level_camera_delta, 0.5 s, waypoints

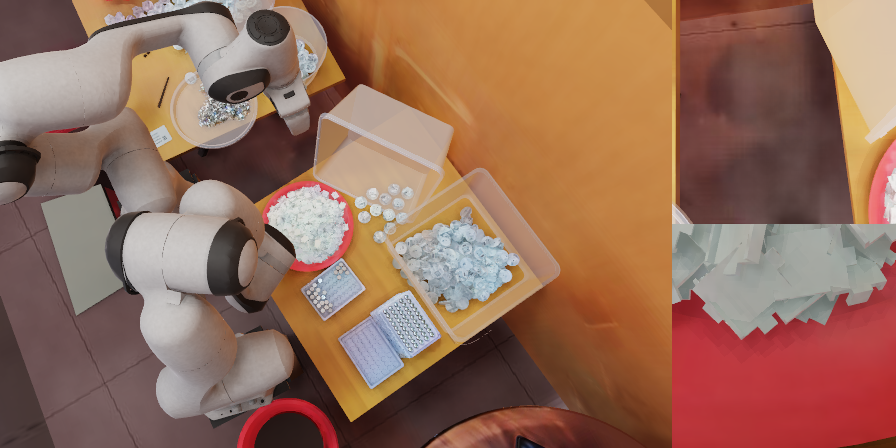R -203 1358 249, 5 100 2, 43 -1 -90, 35. L -115 1067 522, -1 100 3, 44 3 -90, 78. Camera 1377, 0 97 23, 100 0 0

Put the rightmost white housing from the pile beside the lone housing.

R500403504497500507501
